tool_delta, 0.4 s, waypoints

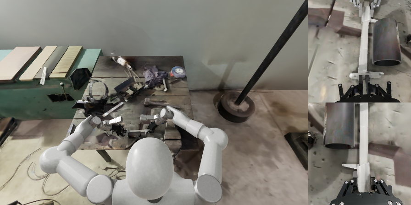R -66 1064 559, -57 82 -4, -7 0 100, 24. L -251 1064 548, 70 70 11, 15 0 -99, 6. Camera 1081, -1 79 62, 100 2 0

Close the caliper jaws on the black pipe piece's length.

R520501512500500500476 L499500500500500500499
